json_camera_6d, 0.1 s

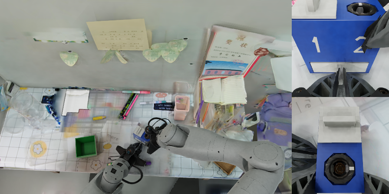R 12 193 1194, -38 15 91, 51 -79 35, 44. L -28 223 1224, 43 -41 81, 86 46 -22, 8. Camera 1227, -1 -41 -91
{"right": {"position": [0.012, 0.193, 1.194], "rotation": [-0.768, -0.599, -0.224, 0.512, -0.786, 0.347], "gripper": 0.044}, "left": {"position": [-0.028, 0.223, 1.224], "rotation": [0.281, -0.787, -0.549, 0.860, 0.461, -0.220], "gripper": 0.008}}

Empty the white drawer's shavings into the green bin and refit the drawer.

{"right": {"position": [0.012, 0.193, 1.194], "rotation": [-0.769, -0.599, -0.224, 0.512, -0.786, 0.347], "gripper": 0.030}, "left": {"position": [-0.028, 0.223, 1.224], "rotation": [0.281, -0.787, -0.549, 0.860, 0.461, -0.220], "gripper": 0.000}}
